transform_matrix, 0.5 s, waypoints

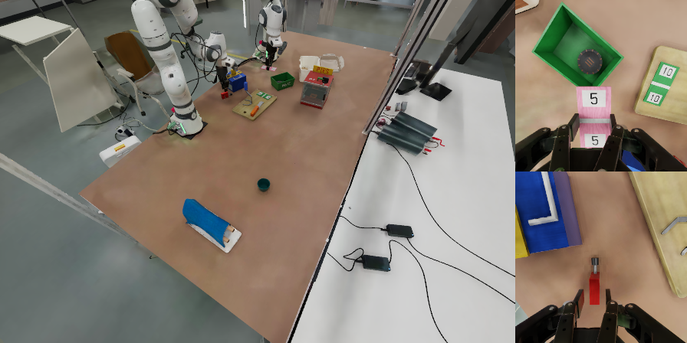R -2 -144 73, 0 -2 -100, 89 -46 1, 36. L 196 150 145, -10 -1 -99, 15 -99 0, 49. Camera 882 -1151 891, -31 49 -81, 86 51 -2
right matrix: 0.465 0.885 0.004 -0.002 0.885 -0.465 -0.018 -0.144 -0.014 0.012 -1.000 0.073; gripper: 0.036
left matrix: 0.983 0.154 -0.103 0.196 0.154 -0.988 -0.013 0.150 -0.104 -0.003 -0.995 0.145; gripper: 0.049

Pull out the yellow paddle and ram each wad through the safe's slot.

right matrix: 0.415 0.910 0.005 -0.015 0.910 -0.415 -0.017 -0.098 -0.013 0.012 -1.000 0.141
left gripper: 0.040
